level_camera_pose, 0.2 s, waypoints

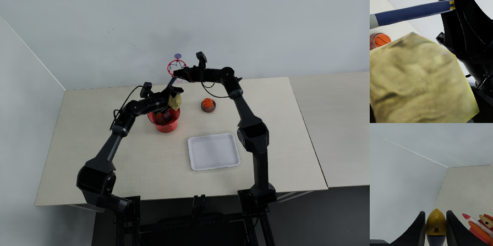R -45 731 637, -93 24 29, 34 87 37, 20. L -54 740 516, 67 47 57, 46 -87 18, 85. Camera 1071, -2 88 47, 100 2 0
R489683409407524529534587537020 L487685379567547557546413518085

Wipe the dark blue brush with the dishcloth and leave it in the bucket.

R489683409407524529534587537010 L494688389569541560545411509070
